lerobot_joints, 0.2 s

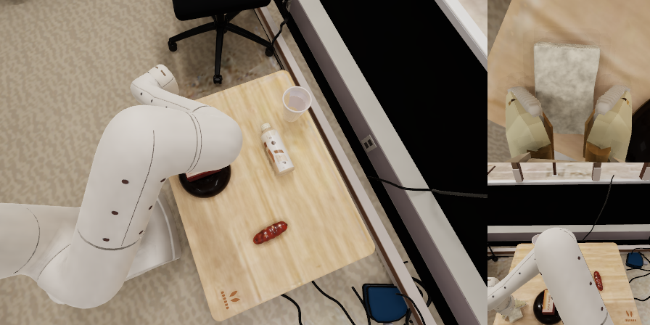R joints 32 48 60 101 -48 66 -99, 359 283 21, 0 0 -100, 53 -85 0, 104. Camera 443 -161 911, 10 24 -97, 93 -38 0
{"j1.pos": 32.2, "j2.pos": 48.4, "j3.pos": 60.3, "j4.pos": 101.3, "j5.pos": -48.2, "j6.pos": 65.6, "j7.pos": -99.5, "grip.pos": 71}

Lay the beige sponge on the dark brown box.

{"j1.pos": 32.0, "j2.pos": 48.3, "j3.pos": 60.4, "j4.pos": 101.6, "j5.pos": -48.6, "j6.pos": 65.1, "j7.pos": -99.2, "grip.pos": 43}
